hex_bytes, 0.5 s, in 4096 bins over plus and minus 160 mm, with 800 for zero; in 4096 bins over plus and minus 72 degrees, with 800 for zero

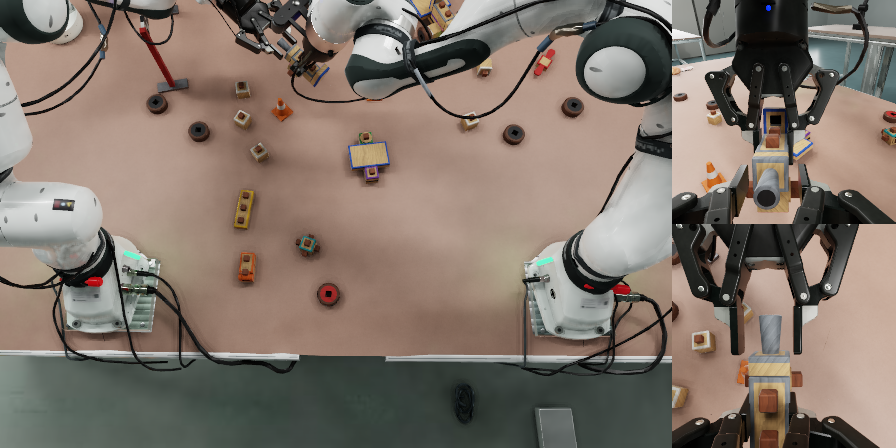R -72 945 694, -31 91 26, 63 0 78, 32. L -116 928 726, 73 35 -59, -63 0 -78, 45. Camera 1123, 0 95 31, 100 0 0

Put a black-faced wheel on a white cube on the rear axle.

800800800800800800FFF87FA7354285378257D739
